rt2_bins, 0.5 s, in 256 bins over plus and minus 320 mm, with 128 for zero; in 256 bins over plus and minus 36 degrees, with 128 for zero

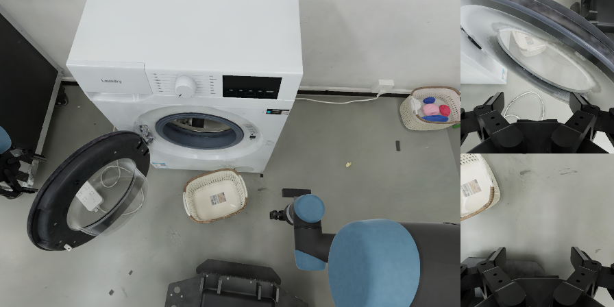R 451 -111 400, 0 0 -100, 0 -100 0, 85. L 511 669 658, 1 -48 -88, -100 -1 0, 85. Camera 347 101 1374, 34 2 -94, 5 -100 0

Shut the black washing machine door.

0 128 128 128 128 128 128 1 121 116 128 127 127 134 1
